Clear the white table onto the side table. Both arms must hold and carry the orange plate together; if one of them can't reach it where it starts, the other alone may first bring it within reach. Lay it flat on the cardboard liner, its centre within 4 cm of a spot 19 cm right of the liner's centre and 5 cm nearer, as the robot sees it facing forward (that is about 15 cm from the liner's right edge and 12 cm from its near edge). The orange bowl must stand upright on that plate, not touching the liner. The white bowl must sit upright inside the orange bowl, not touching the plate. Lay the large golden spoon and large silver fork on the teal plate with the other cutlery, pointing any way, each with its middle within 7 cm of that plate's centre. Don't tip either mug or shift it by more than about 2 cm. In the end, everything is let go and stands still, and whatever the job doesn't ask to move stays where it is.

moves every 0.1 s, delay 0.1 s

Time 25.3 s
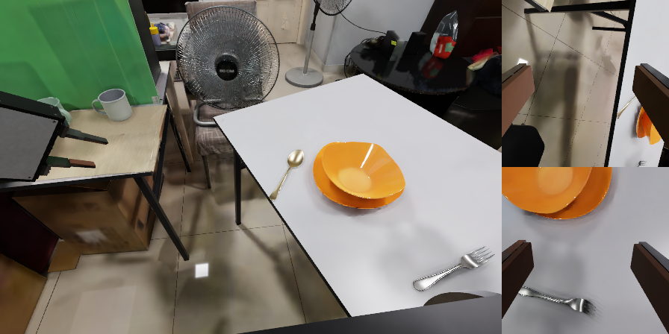C547 R616573334456586525585531543053e701535256 L422592349559564548553424537055e302550277 E493548

R495525514489505513493 L561519513506508484493e519537534
R495526514489505513492 L562518508503504492492e532521545
R495526515488505514494 L564518505499501499494
R495526515488505514492 L567512501500501500493
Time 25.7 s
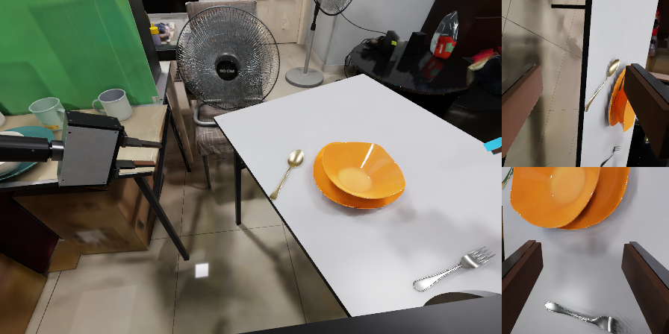C547 R613584341440578515578555529043e702539260 L449599354571553547544415530045e316558295 E493548

R495526514488505513494 L566511497500501500494
R495526514488505513492 L566509492500501500492
R495526514489505514494 L565509489500500500494
R495525510488505514492 L567508486500501500493e564519532
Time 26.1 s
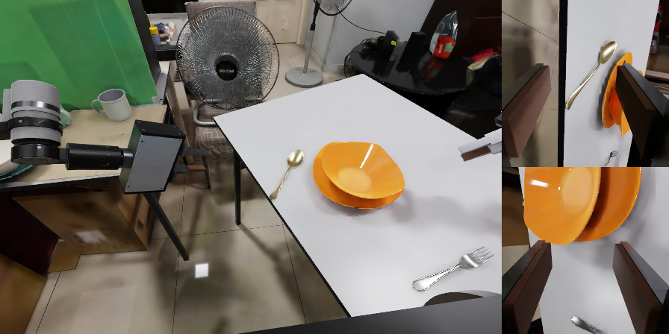C547 R611593347427567509568572514033e701541265 L474603352570553548544415530036e338559312 E493548

R495524507488505513494 L566507483500501500494e566519526
R496523504492509510493 L566507482500501499493
R497521501494512507494e507525485 L565506482500501499494
R497517496497514504494e508531473 L565506481500501500492
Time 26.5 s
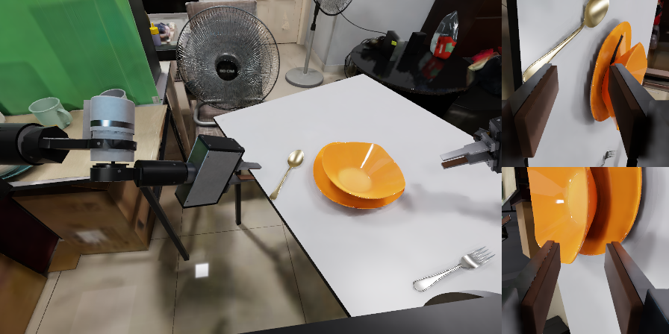C547 R609604350416553511553585494023e702546265 L506607345570553547544415529027e371566323 E493548

R497517493499516501500 L565506481500501500494
R498511493500512500500 L556506484500500500494
R499507493500509500500 L547505486
R499503496500505500500 L525503492
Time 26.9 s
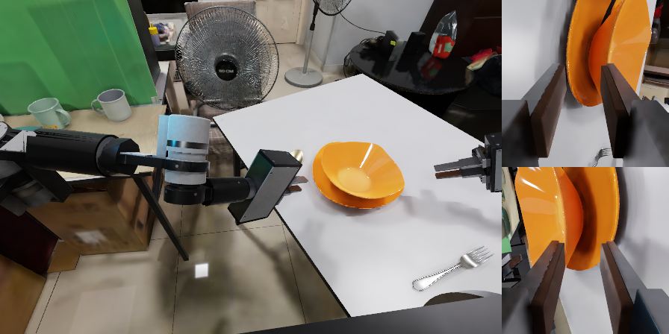C547 R608609348420553527550585483019e704556255 L531609338570553547544415529018e394567325 E493548

L505501498
hold
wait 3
R494511503 L506511504
R489522507 L512521509
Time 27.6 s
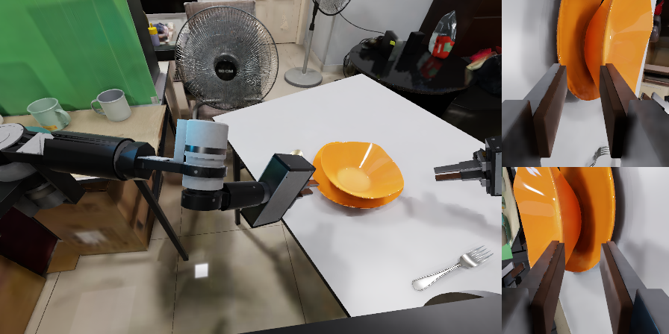C547 R607611349420553529550585483019e704556255 L533611339571553547544415529018e400569324 E493548

R486529506 L515527511
R484532507 L516530512
R485526506 L515524511
R486519504 L514517510
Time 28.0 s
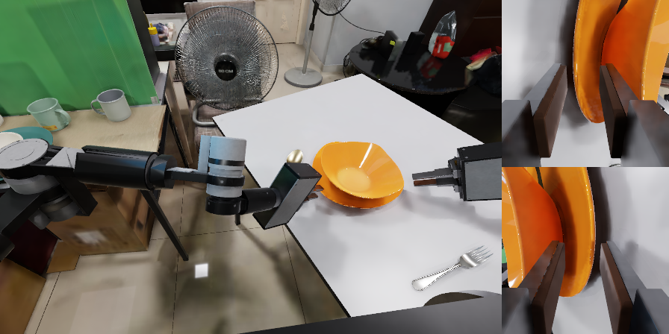C547 R601623352420553528550585483019e703550266 L540622344571553547544415529018e405575323 E493548

R487511504e497506515 L512510508
R487507502e499509510 L511506507
R488505503 L511504507
R488503504 L511502507
